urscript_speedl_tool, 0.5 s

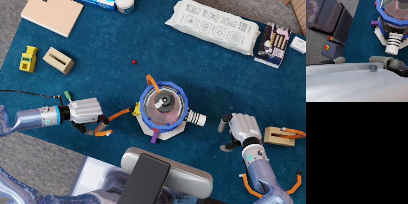R 211 1085 70, -57 79 -25, 1 31 95, 43, tips -23 75 135, -29 135 135, -29 84 76, -47 87 73, -63 88 64. L -187 1178 99, 26 64 -72, 92 6 39, 12, tips 32 90 130, 36 122 128, 36 85 76, 53 87 71, 71 91 66. Camera 1363, 0 99 17, 100 0 0

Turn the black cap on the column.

speedl(in_tool([0.002, 0.072, -0.114, -0.43, -0.40, 0.30]), a=5) # right
rq_move(131) # right
set_thumb([0.000, 0.000, 0.000]) # right
set_index([0.000, 0.000, 0.000]) # right
set_middle([0.000, 0.000, 0.000]) # right
set_ring([0.000, 0.000, 0.000]) # right
set_little([0.000, 0.000, 0.000]) # right
speedl(in_tool([-0.023, 0.026, 0.019, -0.02, -0.76, -0.18]), a=5) # left
rq_move(255) # left
set_thumb([0.000, 0.000, 0.000]) # left
set_index([0.000, 0.000, 0.000]) # left
set_middle([0.000, 0.000, 0.000]) # left
set_ring([0.000, 0.000, 0.000]) # left
set_little([0.000, 0.000, 0.000]) # left
